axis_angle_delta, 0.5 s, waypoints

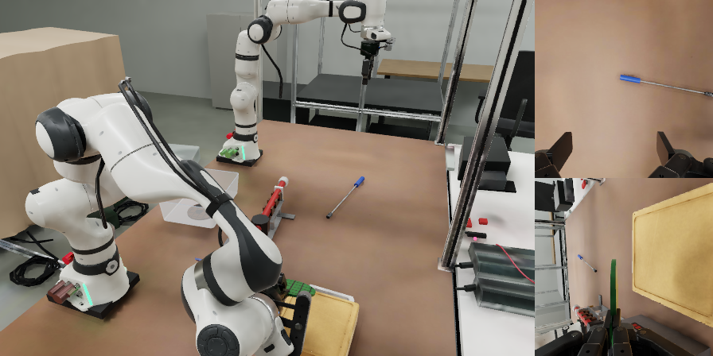R 564 -525 213, 5 86 -50, 0 -50 -86, 7. L 584 517 483, 1 0 -100, -2 -100 -1, 90. Camera 767 -1175 890, -31 83 -47, 94 35 0

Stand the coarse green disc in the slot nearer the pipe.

right position: -10.5 9.8 6.3; rotation: -0.99 0.04 0.15 34.9; gripper: 0.0
